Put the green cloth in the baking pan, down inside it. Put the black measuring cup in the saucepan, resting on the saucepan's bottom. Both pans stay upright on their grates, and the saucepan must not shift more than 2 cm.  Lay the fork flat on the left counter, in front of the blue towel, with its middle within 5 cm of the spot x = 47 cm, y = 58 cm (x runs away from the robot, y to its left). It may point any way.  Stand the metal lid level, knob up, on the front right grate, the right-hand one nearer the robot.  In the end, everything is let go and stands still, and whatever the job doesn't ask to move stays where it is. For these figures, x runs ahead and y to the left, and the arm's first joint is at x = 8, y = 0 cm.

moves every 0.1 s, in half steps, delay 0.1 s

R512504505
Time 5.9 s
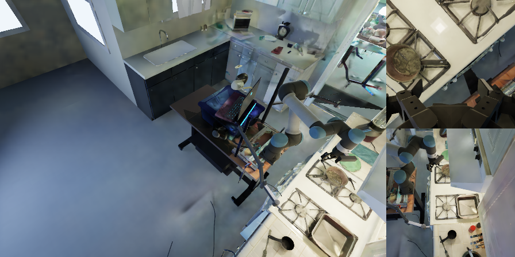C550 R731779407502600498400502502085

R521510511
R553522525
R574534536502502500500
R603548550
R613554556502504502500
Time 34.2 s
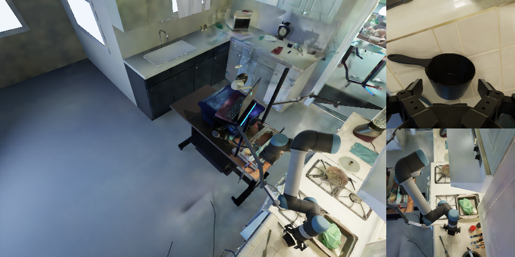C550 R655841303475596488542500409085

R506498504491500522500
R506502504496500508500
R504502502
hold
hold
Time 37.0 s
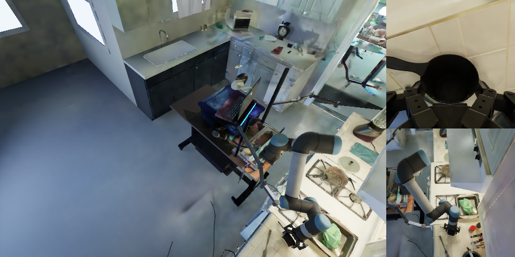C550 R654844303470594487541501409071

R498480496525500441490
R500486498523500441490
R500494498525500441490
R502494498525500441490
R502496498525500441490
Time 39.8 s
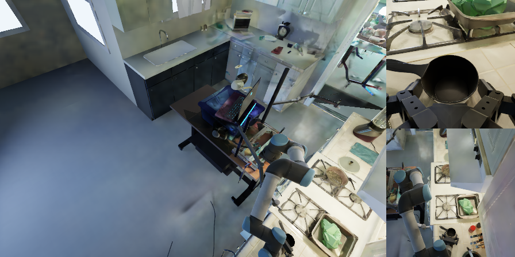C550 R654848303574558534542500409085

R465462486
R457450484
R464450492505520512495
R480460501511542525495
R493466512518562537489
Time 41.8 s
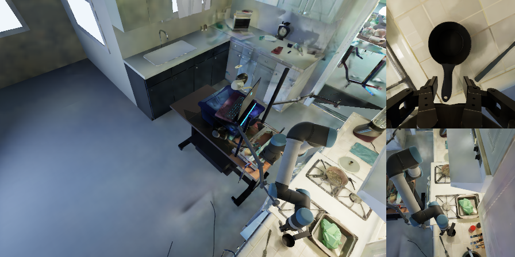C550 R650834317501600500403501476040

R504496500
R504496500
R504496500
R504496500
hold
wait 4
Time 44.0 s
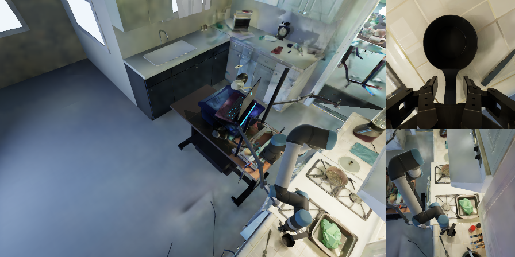C550 R651843317500600500402500481039

R500506500500500500462
R498504500500500500478
R498502500500500500480
R500502500500500500480
R500488500502498500480
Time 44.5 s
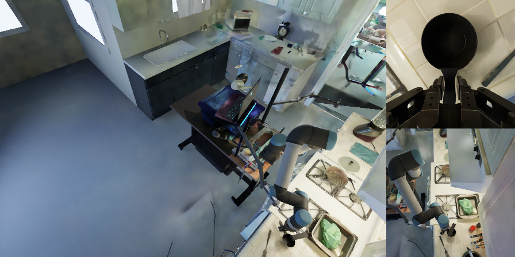C550 R651843317500600500402500481020

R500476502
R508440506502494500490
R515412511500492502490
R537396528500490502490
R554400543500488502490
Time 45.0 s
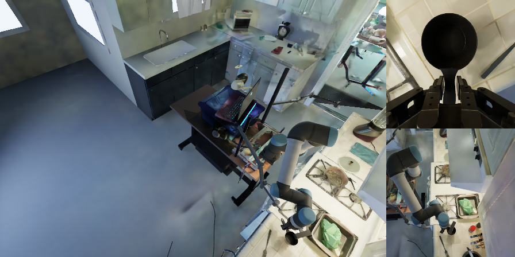C550 R653833320500600501403500478020

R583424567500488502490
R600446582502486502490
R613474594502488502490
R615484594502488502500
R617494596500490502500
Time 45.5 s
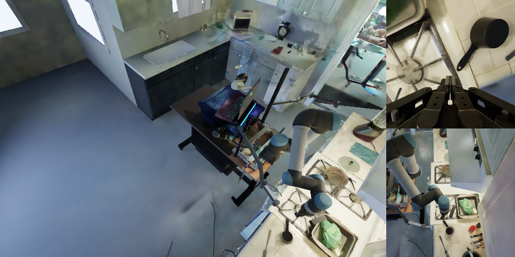C550 R674820336499600503405500469001

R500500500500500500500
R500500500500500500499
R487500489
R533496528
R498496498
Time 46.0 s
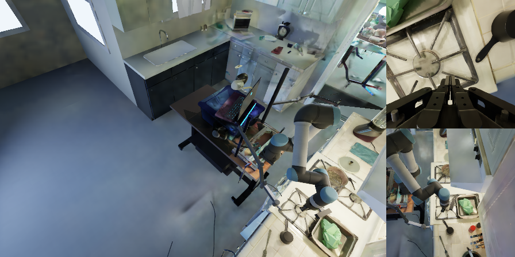C550 R682820343499600504406500466001

hold
hold
R490500491504510498514
R483502485508520494500
R462506468519544487514
R448510457525560483500
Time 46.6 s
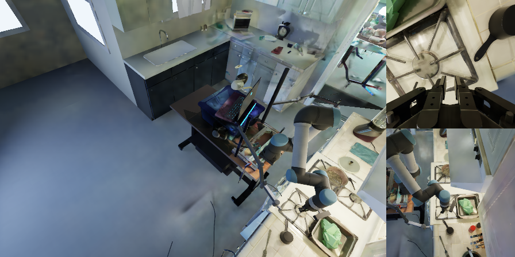C550 R680821341501600507403503474015

R435514444531576480514
R435516444531578480513
R433516442531578478524
R435516444531578480513
R433514442533578478524
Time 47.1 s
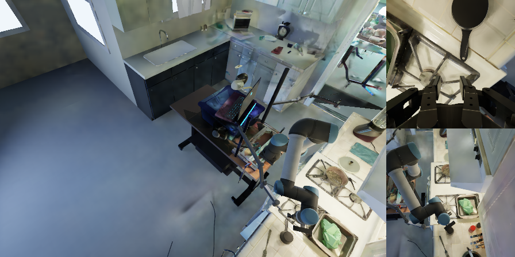C550 R666824330527594523408518534036

R435514442533578478513
R433516440533578478524
R433518440533578480513
R439522445533578480524
R447526447533578478513
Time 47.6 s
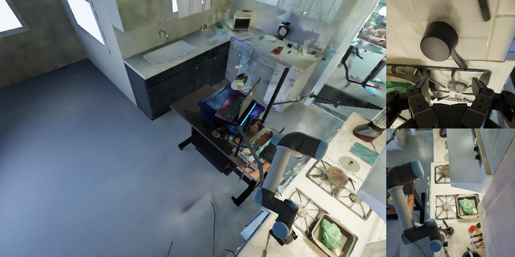C550 R651827316556580520449514585067

R468538458531576478516
R482548463529572480506
R501548480523556485500
R507544488519540489500
R508526498508520494500
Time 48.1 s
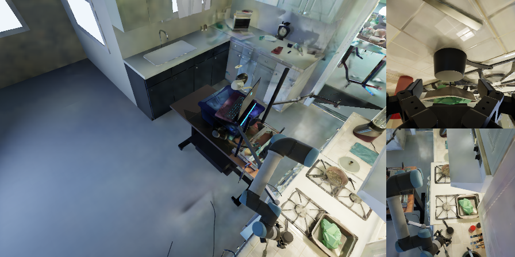C550 R646836308573568501501497600085

R502512500504508498500
hold
hold
hold
hold
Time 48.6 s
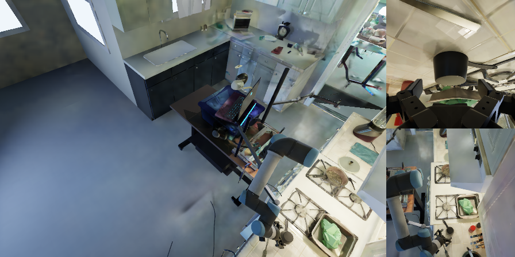C550 R647838308574567499507494600085

R508510500
R518518501
R532530500
R542536500500500498500
R544538500
R542536500
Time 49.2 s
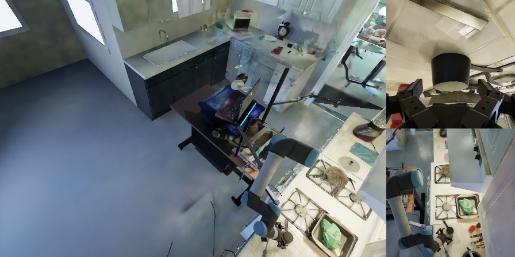C550 R652843308574567498507495600085

R530528500
R524522501
R512512501
R508506500
R504502500502500498460
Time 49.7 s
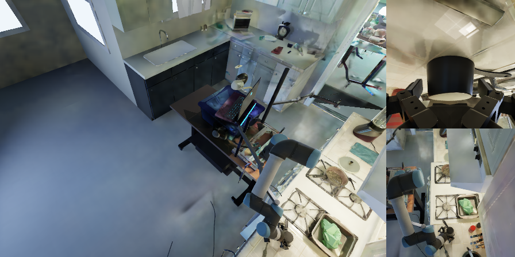C550 R657847308574567498507495600085

R504502500502500498460
R504502500500500500460
R502502500500500500460
R500500500
R500500500
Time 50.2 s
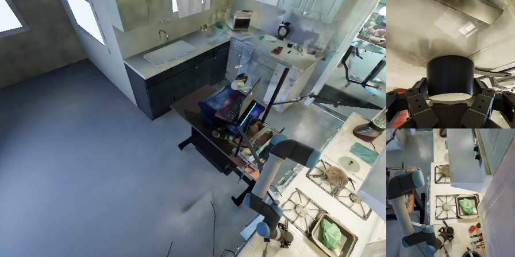C550 R658847308575566498508494600069

R500498500500500500514
hold
hold
R500498500500500500495
R500498500500500500486
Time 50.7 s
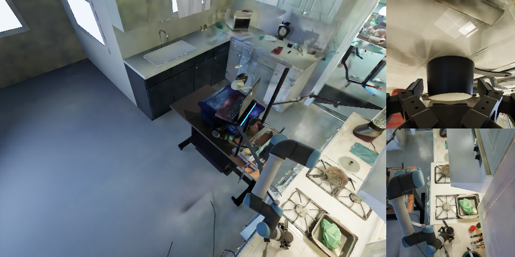C550 R658847308575566498508494600082

R500498500500500500488
hold
hold
R498488500498498508460
R496476498495496516460
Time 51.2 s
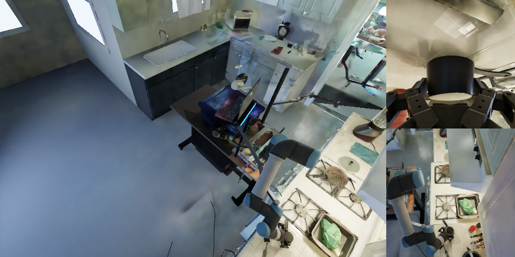C550 R658847308575567498508494600069

R498456496492490532460
R500444494490488542490
R504458494485486551490
R504478496485484553490
R504496498485484555490
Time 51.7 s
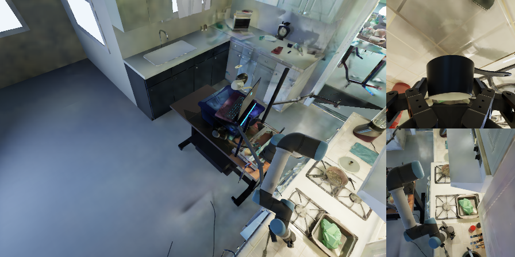C550 R657839307553585498500503600068

R502496498485484555490
R502498498485484555490
R502498498485484555490
R502500498485484555490
R502500500485484555490
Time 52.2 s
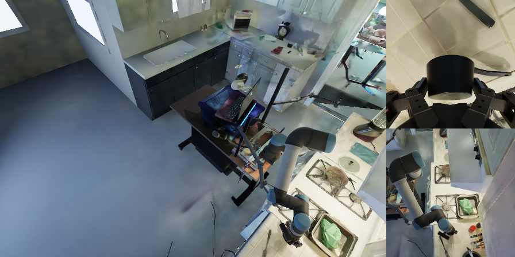C550 R657838306512599491483511598068

R502498498485484555490
R502498498485484557490
R502498498485484557490
R502500498485484555490
R502504500487484553490
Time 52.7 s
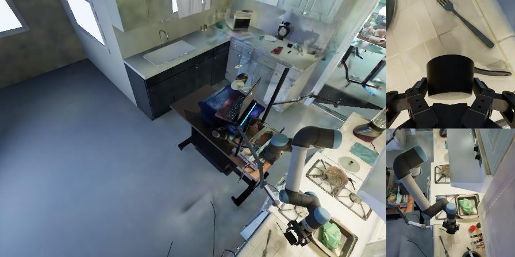C550 R657838305469593478466512593068

R502506500487482553490
R506518500487482555490
R508530498487482555490
R508538498489486547490
R504534500492490538490
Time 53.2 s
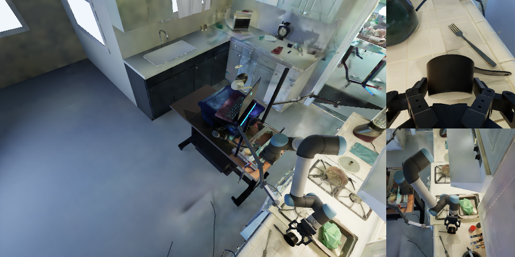C550 R658840304438568462451505587068

R502522502497494520490
R502512504500496508490
R502504502
R500504502
hold
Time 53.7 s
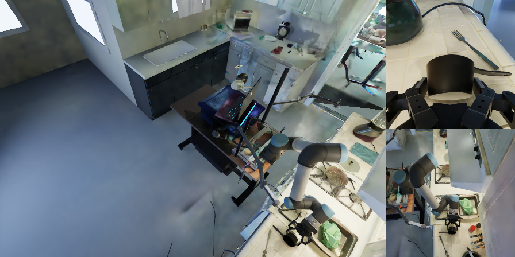C550 R659843304432559457448501585068

hold
hold
hold
R500508502
R500512502
R500516500
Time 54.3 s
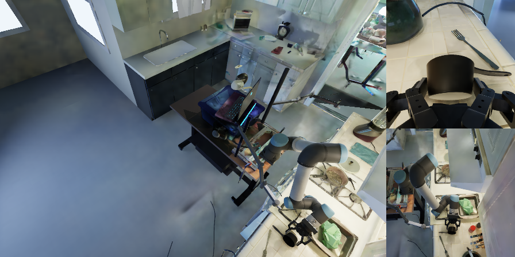C550 R658844304432559457447501585068

R500514500
R500510500
hold
R500502500502500500516
R500502500502500500516
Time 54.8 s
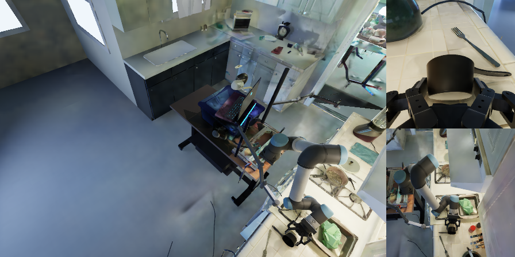C550 R658846305432559457447501585068

R506494502509500490516
R512484507513500481511
R510476507522502463500
R506476504529502451500
R502478500533502444500
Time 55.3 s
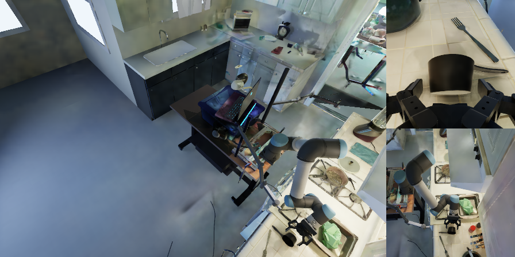C550 R660845306442573465447499585084

R502482498531502446500
R498486496531502446500
R496486496531502446500
R496484496531502446500
R496484496531502446500
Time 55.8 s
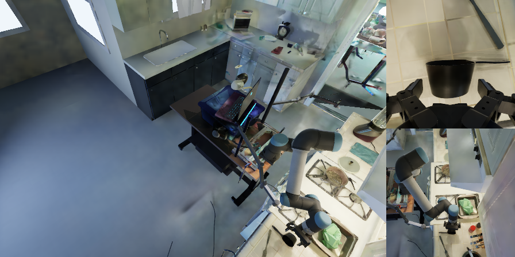C550 R660844306481598489447499585084

R494486494531500446500
R492490494533500446500
R490494491533500446500
R488496491533502446500
R490498491529500453500
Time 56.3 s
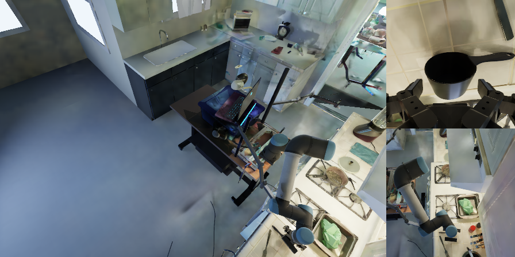C550 R659842306524596516448499585084

R492498494524500461500
R494498496513500479500
R496498498504502492500
hold
hold
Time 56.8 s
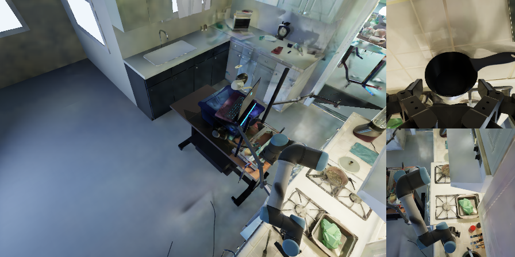C550 R658842305544586528448499585084

R498494500
R498494500
R498494498
R500496498
hold
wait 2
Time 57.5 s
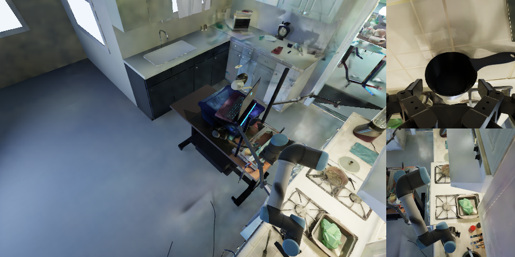C550 R658842305544586527448499585084

hold
R502506502
R506512506
R510520509
R512522509
R510520507
R510516507
R506510504
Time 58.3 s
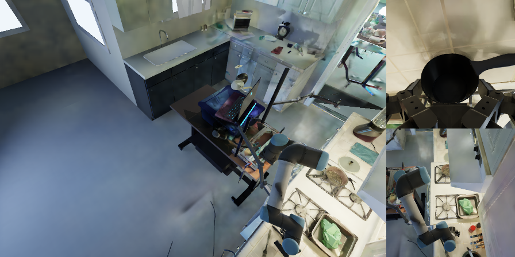C550 R659845306543586527448499585084

R506506502
R504502500500500498460
R504502500500500498460
R502502502500500498460
R500504502500498500460
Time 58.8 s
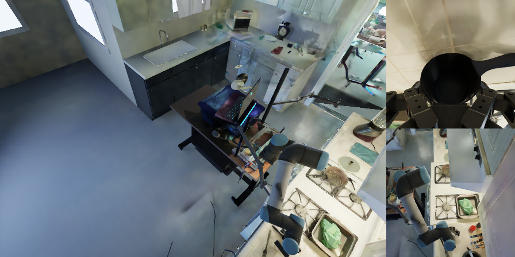C550 R660846306544586527448499586071

R500502502500498500460
R498502500500500500460
hold
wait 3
R500488500493500510490
R500476500489500519490
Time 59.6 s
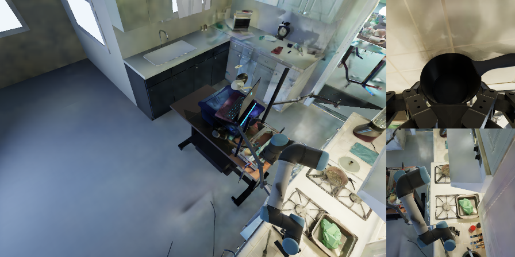C550 R660846306543586527448500585070

R500470502478500537490
R500474502471500549490
R500482500465500556490
R500488498465500556490
R500492498465500554490
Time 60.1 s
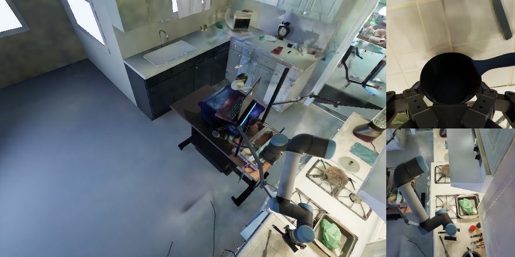C550 R660842307513599509448499585070

R498492498465500554490
R498492498465500556490
R500492498465500556490
R502492500465500554490
R500494500467500552490
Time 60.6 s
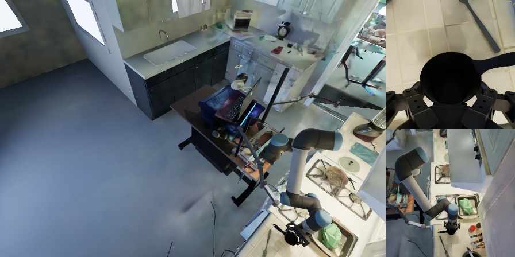C550 R659842306469593481447499585070

R502512502469502550490
R502526502469502548490
R504534502476500537490
R502532502485500527490
R502526502493500512490
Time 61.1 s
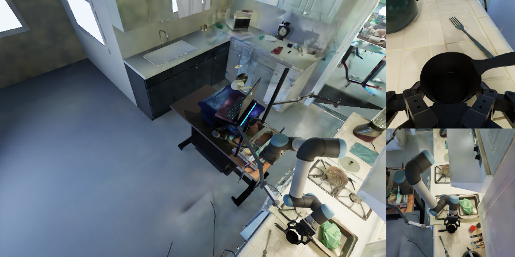C550 R659846306439569463448500585070

R502522502
R502510500
R502504500
hold
hold
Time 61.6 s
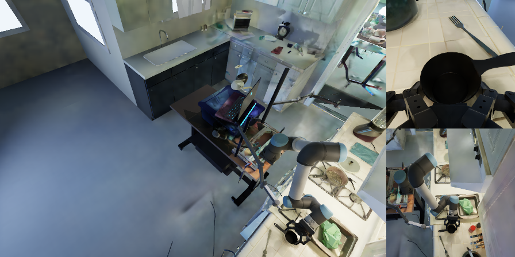C550 R659849306436567461448500585070

R502498500500500500515
R502498498500500500515
R500498498500500500515
R500498498500500500510
hold
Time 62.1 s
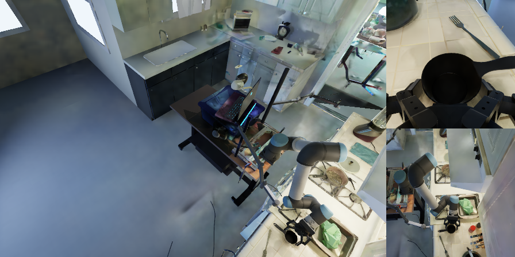C550 R659849306436567461448500585085

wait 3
R508488504
R515478511
R531458520
R541444526
R535442522510482499500
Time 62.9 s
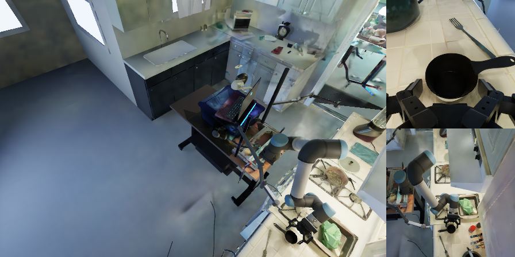C550 R663844308436567461448500585085

R521452515520464497500
R506466504532442496500
R500474502538432496500
R494480498542426496500
R492482498542426496500
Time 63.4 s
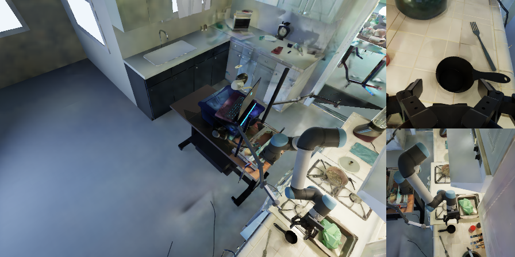C550 R666835310454577456421486559085

R488488497542426494500
R488490495542424494500
R486494493542426494500
R486496493542426496500
R484502493540426496500
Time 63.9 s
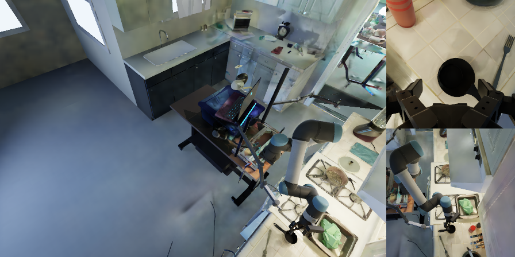C550 R664833309482592466402480498085

R484506493540424494500
R482514493542426494500
R480518493542426494500
R482520493534442496500
R486518495524456497500
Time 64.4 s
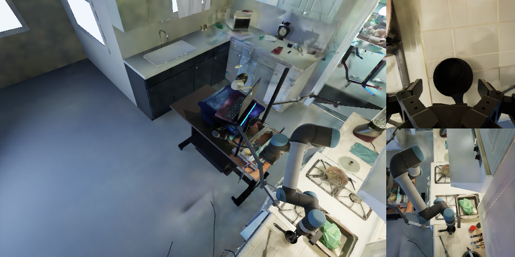C550 R661834308498600493421494440085

R492512498512480499500
R496508500504490498500
R498506500
R498506500
R498504500
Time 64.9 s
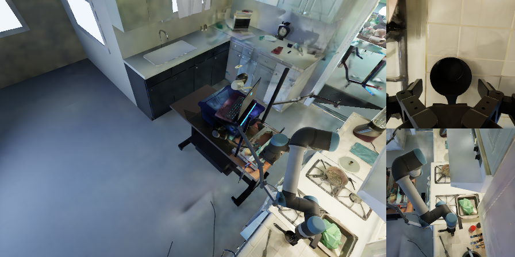C550 R660836307500600500430500429085

R498504500
R500504500
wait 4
R500510502
R498520502
R498530502
R498534502
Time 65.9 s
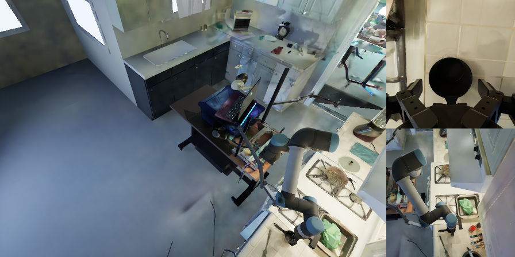C550 R659838307500600500430500429085

R500532504
R500530504
R500526504
R500526502
R500524504
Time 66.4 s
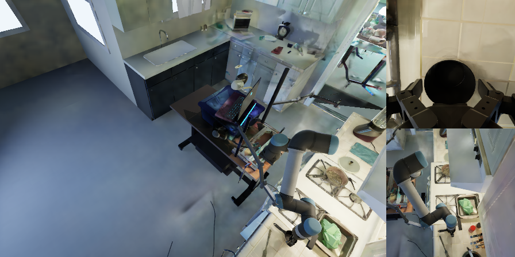C550 R659844307500600500430500429085

R500524504
R500516504
R502508502
R502502502502500500460
R502502502502500500460
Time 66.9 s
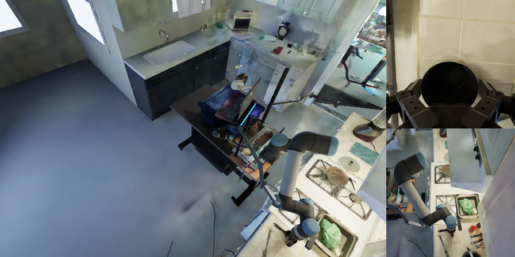C550 R659847307500600500430500428084

R500500502500500500460
R502500502500500500460
R502492500500500500460
R500484500500500500460
R500478498500500502460
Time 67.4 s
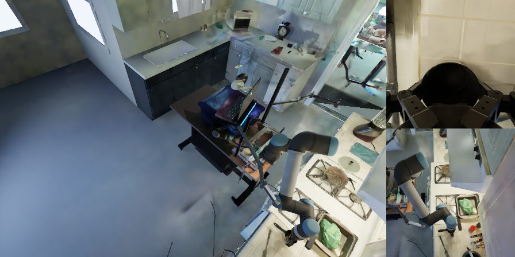C550 R659848308500600501430501428072

R500474498
R500480498
R498486498
R498492498
R498492498
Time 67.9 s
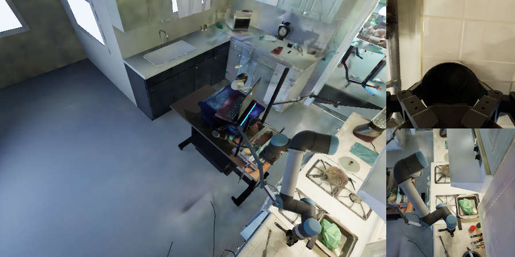C550 R659845308500600501430501428072

R498492496
R498494498
R498496498
hold
hold
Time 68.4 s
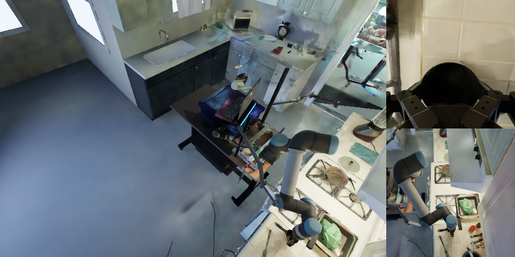C550 R659844307499600501430500428072

hold
R500488500
R500478500
R506448504
R510428509
R533414524
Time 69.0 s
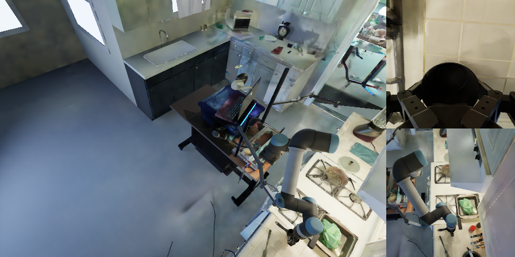C550 R660839308500600501430500428072

R550418539502500502490
R583442563
R598466577
R613490588
R611496590502500502490
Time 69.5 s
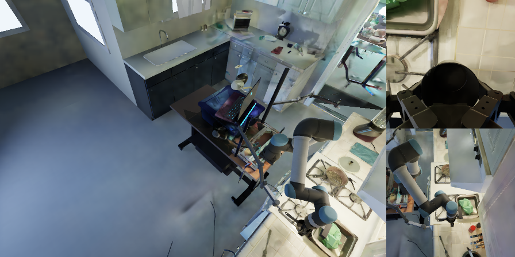C550 R675825320498600502430500429072

R613500590
R611500590
R613500590502500502490
R613500590
R613500590
